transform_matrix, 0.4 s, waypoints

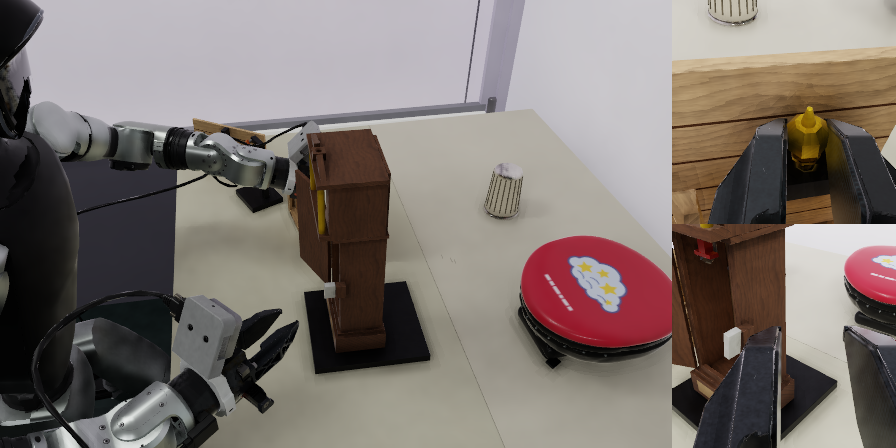R 287 -159 220, 76 65 1, 65 -76 0, 21. L 421 202 122, 95 -6 -29, -4 -100 7, 13. Camera 280 -577 679, 12 77 -63, 99 -16 -1
right matrix: -0.007 0.652 0.758 0.287 -0.008 -0.758 0.652 -0.159 1.000 -0.001 0.010 0.220; gripper: 0.021
left matrix: 0.294 -0.044 0.955 0.421 0.052 -0.997 -0.062 0.202 0.954 0.068 -0.291 0.122; gripper: 0.013

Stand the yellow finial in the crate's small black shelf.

right matrix: -0.006 0.654 0.757 0.287 -0.008 -0.757 0.654 -0.159 1.000 -0.002 0.010 0.220
left matrix: 0.297 -0.051 0.953 0.421 0.048 -0.996 -0.069 0.201 0.954 0.066 -0.294 0.120; gripper: 0.010
